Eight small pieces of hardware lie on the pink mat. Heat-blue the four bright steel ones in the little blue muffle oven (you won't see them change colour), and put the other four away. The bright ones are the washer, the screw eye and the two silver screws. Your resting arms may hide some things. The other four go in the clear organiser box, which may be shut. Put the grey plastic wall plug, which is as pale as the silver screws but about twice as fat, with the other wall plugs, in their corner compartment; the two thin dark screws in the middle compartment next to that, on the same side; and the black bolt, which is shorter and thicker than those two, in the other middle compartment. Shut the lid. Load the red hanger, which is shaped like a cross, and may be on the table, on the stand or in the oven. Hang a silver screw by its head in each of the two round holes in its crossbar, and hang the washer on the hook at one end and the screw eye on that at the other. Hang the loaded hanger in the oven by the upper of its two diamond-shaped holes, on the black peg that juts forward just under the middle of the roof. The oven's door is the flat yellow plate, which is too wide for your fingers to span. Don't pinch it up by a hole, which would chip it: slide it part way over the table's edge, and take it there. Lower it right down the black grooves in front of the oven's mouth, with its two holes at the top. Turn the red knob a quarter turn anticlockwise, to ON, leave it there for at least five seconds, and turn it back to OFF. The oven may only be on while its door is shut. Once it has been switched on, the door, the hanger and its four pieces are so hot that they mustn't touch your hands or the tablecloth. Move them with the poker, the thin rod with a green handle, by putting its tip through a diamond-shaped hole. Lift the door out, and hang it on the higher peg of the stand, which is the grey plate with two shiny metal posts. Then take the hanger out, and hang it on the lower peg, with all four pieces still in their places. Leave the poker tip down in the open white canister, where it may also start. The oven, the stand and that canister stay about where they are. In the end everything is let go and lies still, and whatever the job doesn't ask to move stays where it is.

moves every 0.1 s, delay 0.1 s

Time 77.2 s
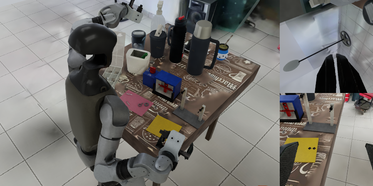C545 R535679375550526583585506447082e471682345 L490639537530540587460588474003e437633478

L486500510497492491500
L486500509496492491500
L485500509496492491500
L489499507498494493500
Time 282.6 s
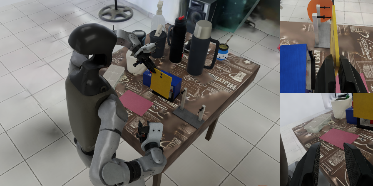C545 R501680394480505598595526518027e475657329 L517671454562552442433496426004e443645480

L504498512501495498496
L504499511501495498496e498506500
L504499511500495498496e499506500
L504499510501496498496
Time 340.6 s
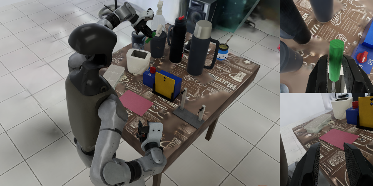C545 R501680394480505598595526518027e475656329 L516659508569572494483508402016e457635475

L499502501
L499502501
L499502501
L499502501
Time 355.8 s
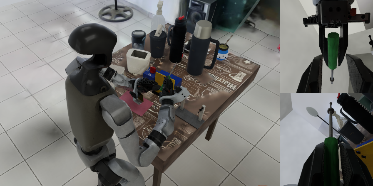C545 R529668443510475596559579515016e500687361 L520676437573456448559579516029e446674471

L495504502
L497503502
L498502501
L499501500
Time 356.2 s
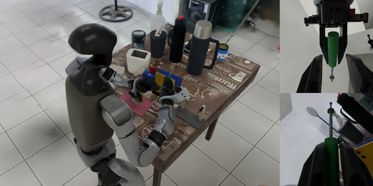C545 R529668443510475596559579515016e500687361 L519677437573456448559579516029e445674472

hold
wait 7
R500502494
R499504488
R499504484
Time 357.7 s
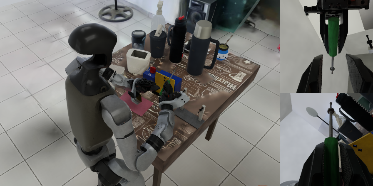C545 R528670438511476596558580514016e497686356 L518677437574457448558580516029e445674472

R489514500493501501490 L494494504497496499500
R488515501493501501490 L494494505497495499500
R491510500495500501490 L496494505498496499500
R491511501495500501490 L496494505497496500500
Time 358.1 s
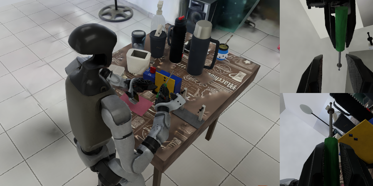C545 R524674437512483598556582507016e494686355 L515676438576456452557581516029e441674472

R490513502494501502490 L495495505496496500500
R488515502493501502490 L492495506496495500500
R488515502493501502490 L492494506496495500500
R488515502493501501490 L492494507496494500500
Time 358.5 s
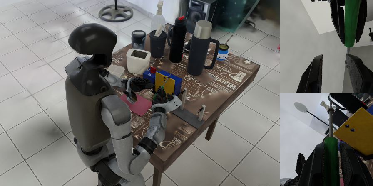C545 R521678438514489598554584502016e491687354 L513675440579455458555582515029e438674472

R487515502493501501490 L492494506496494500500
R489513502494501501490 L493495505496495499500
R489513502494501502490 L492496506496495500500
R488514502494501502490 L490497507496494501500
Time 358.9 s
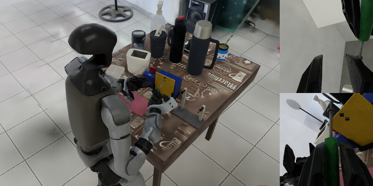C545 R518683438516497599552585495016e488687353 L510674442581454464554583515029e434673472

R487515501493501502490 L488497508495492501500
R486515502493500502490 L488497507495492501500
R488513502494500501490 L489497507495493500500
R489512502494500501490e489503503 L489499507496493501500
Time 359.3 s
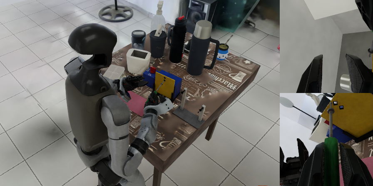C545 R515687439517504598550586488016e485688353 L506674444585454474550585515029e429673471

R491511502495501501490e490503504 L487501508495492501500
R491511503495500501490 L486501508495491501500
R493510502495500501490 L487501508496492501500
R492508502496500501490 L491500505497494501500
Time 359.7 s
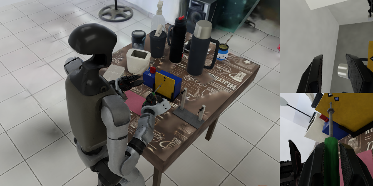C545 R513690440518509598548586483016e483689354 L501675447588455485547587515029e424673470

R495505503 L492502505497495501500
R497503505 L491503504497495501500
R499502506 L490504504497495502500
R500503506 L491503504497495501500
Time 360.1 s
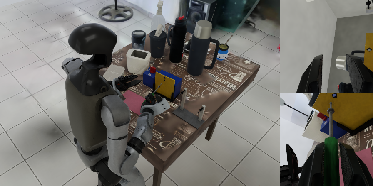C545 R512691441519511598548586481016e483689355 L498676449590457492544589515029e421673469

R500504505 L492503503498496501500
R499504504 L493504503498496501500
R497503503 L495502501498498501500
R497502504 L495503501498498501500
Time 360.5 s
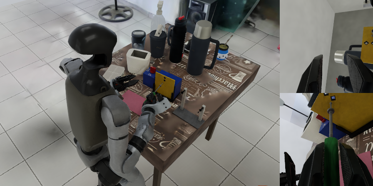C545 R514692442519512597548586480016e484690357 L496677451591458498542590515029e419673468

R498502505 L495503501498498501500
R499502505 L494504502498497501500
R499503505 L494503501498497501500
R498502505 L494503501498497501500
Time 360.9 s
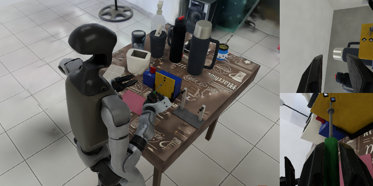C545 R514692443519512597548585480016e485690358 L495678451591459501540590515029e418673467

R498502505 L494503501499497501500
R498502505 L494504501499498502500
R498502504 L496503500
R497502503 L496503500498499501500
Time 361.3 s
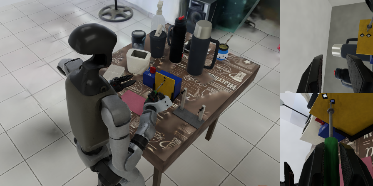C545 R515692444519512597548585480016e486690359 L493679452592460504539591516029e417673467

R496502502 L495504500498498501500
R496502502 L494504501498497501500
R496501502 L494503501498497501500
R496501502 L496502500
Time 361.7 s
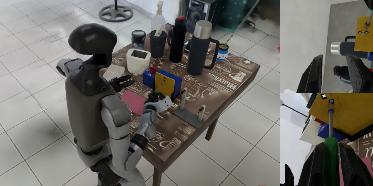C545 R515692445519512597548585480016e486690359 L492680453592462507537592516029e416673466

R495501501 L497501499
R495501501 L498501498
R495501502 L498501498
R495501502 L498501498
R496501501 L498501498
R496501501 L498501498
R496501501 L498502498
R496501501 L498502498
R496501501 L498502498
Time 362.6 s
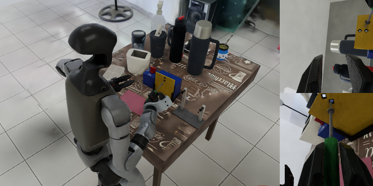C545 R515692445519512597548585480016e486690359 L492680453592462509537592516029e416673466

R496501501 L498502498
R496501501 L498502498
R496501501 L499501498
R496501501 L499501498
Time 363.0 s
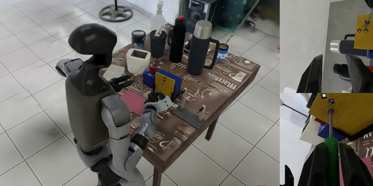C545 R515692445519512597548585480016e486690359 L491680453592462509537592515029e416673466

R497500501 L499501498
L499501498
L499501498
L499501498
hold
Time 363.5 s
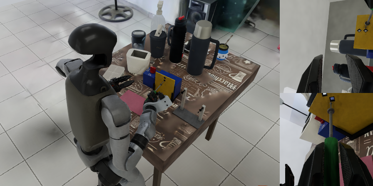C545 R515692445518512598548586480016e486690359 L491680453592462509537592515029e416673466

hold
hold
hold
hold
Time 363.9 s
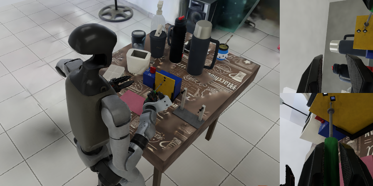C545 R514692445518512598548585480016e486690359 L491681453592462509536592515029e416673466

R502501502
R503501504
R504501505
R504501505
R504501504
R503501503
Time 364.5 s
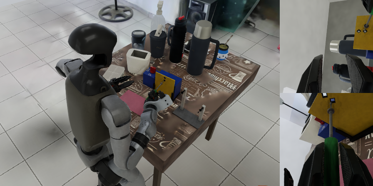C545 R515692446518512598548585480016e487691361 L491680453592462509536592515029e416673466

R502501502
hold
hold
hold
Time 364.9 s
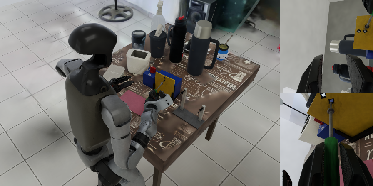C545 R516692447518513598548585480016e487691361 L491680453592462509536592515029e416673466

R502500502
R502500502
R502500503
R502500503
R503500503
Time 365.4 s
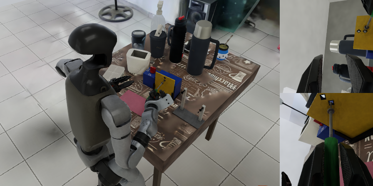C545 R516692448518513598548585480016e488691362 L491680453592462509536592515029e416673466

R503501503
R503500504
R503499504
R503499504
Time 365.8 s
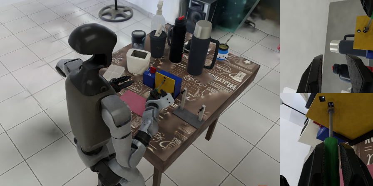C545 R517692449518513598548585480016e489691363 L491680453592462509536592515029e416673466

R504499504
R503499503
R502499502
hold
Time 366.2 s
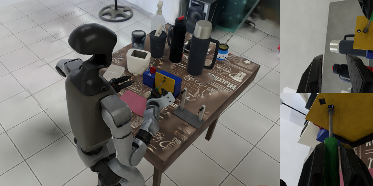C545 R518692450518513598548585480016e490691364 L491680453592462509536592515029e416673466

hold
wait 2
R501496500
R501494500
R501488499
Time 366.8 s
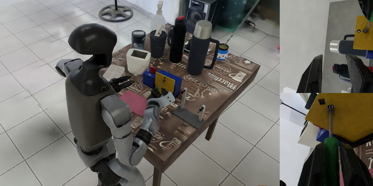C545 R518692450518513597548586480016e490691365 L491680453592462509536592515029e416673466

R501483499
R500480499
R501485499
R501485499
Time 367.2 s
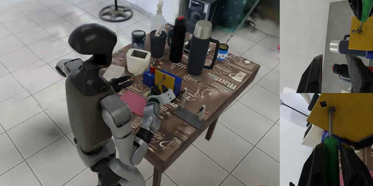C545 R518687450518513597547586480016e491691365 L491680453592462509536592515029e416673466

R501484499
R501480498
R501484498
R501484497
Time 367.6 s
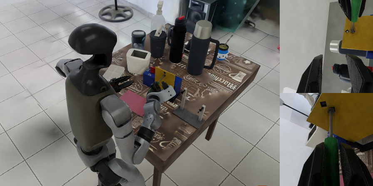C545 R518683450518513598547586480016e493691366 L491680453592462509536592515029e416673466

R501483497
R500482497
R497487493
R494493488
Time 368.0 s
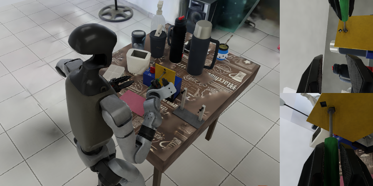C545 R518678449518513598547586480016e494690366 L491680453592462509536592515029e416673466

R494496488
R496497487e491501492 L501500498500502502500
R498498485500501498490e491500490 L501500495500503503500
R499500482 L502500493500505504500
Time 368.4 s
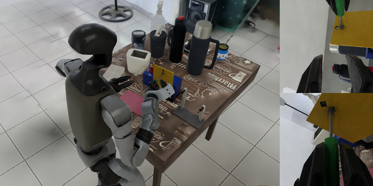C545 R516677445518513598548586480016e492690363 L491680453593463508536592515029e415673466

R499499484499501498490 L502499492501505504500
R500499484 L502499492501505504500
R500499484499501498490 L502499491501505504500
R501501482 L502499490501506505500
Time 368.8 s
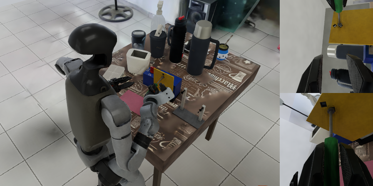C545 R515678440519515597548585478016e489689358 L492680450594467503532594513029e415671467

R501500483499501498490 L502499490501506505500
R501500482 L502499490500506505500
R500499488 L502499493500504503500
R501500488499501498490 L502499494500504503500
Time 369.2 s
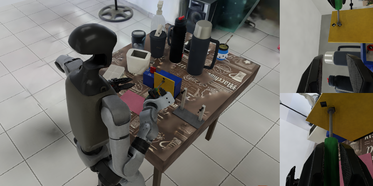C545 R515678434520516597549584476016e487687353 L492680447596473497527595512029e415669468

R501501487 L502499493501504503500
R502502483498501498490 L502500492501505504500
R502502482498502498490 L501500492501505504500
R502501482498502498490 L501500492501505505500
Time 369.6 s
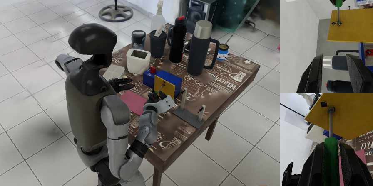C545 R515679429522518596550582473016e484685349 L493680445597476493524596511029e416668469

R501500488 L501499494500504503500
R502500488 L501499495500503502500
R503502486499501498490 L501500496500503502500
R504504483497502498490 L501500495501503503500
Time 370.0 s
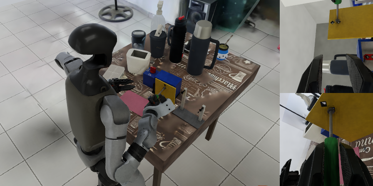C545 R516680425523518595551581472016e482682345 L493680443597480489522597511029e416666470

R505504483497502497490 L501500494501504503500
R505504482497502496490 L501499494501504503500
R507506484496503496490 L501500495501503503500
R510507486495503496490 L501500496500502503500
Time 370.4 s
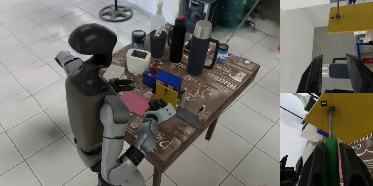C545 R517681420526520595552580469016e479680342 L493679441597483485519598511029e416665471

R511508487494503496490 L501500496500502502500
R512508487494503496490 L501500497
R511508488495504497490 L501500497501502501500
R508506492496503498490
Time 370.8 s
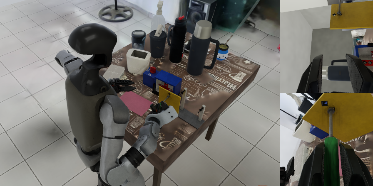C545 R520683416529524593555576464016e478678340 L494680440597485483517598510029e416664471

R508506495497503498490
R509506497497502498490
R510507497496503498490 Le496500498
R509507498496502499490 Le495500497
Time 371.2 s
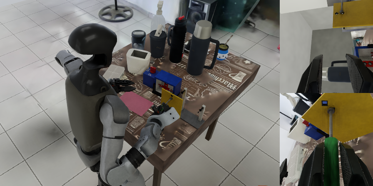C545 R522684415532525591555573460016e478678340 L494680440597486482516598510029e416664471

R508507498496502499490
R507506498497502499490
R506505499498502499490
R506505500
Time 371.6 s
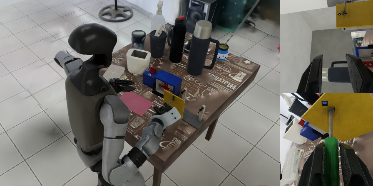C545 R524686415533528590555572458016e480679341 L494679440597485482517598511029e415664470

R506504501
R506504501
R506504500
R506504500
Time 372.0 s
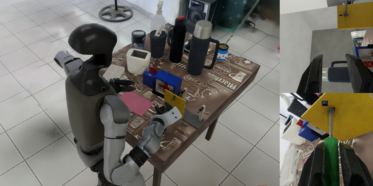C545 R525687417533528590556571457016e481680342 L494679440597485482517598511029e415665470

R506504501
R506503501
R507504501
R507504501
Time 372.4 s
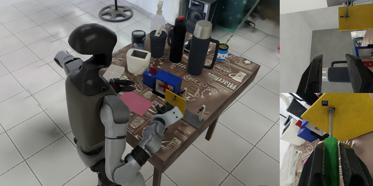C545 R526687418533528590556571457016e482680343 L494679440597485482517598511029e415665470

R506503500
R504503499
R503502498
R503501498
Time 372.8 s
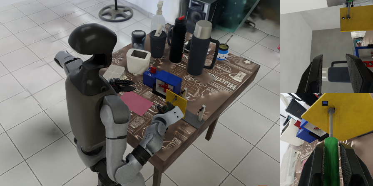C545 R527688419533528590555571457016e483681344 L494679440597485482517598511029e415665470

R503500498
R503500498
R503500498
R503500498
R503500498
R503500498
R502500498
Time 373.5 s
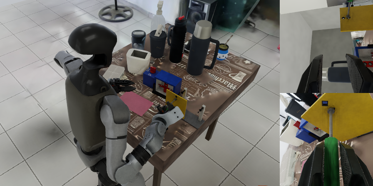C545 R527688419534528590555571457016e483681344 L494679440597485482517598511029e415665470

R502500498
R502500498
R502500498
R502500498
R502500498
R502500498
R502500498
R502501498
R501501498
R502501498
R501500498
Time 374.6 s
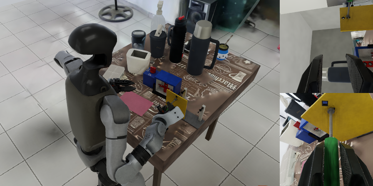C545 R527688418534528590555571457016e483681344 L494679440597485482517598511029e415665470

R501500499
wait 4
R503500501
R504500502
R505501503
R504502504
R504502505
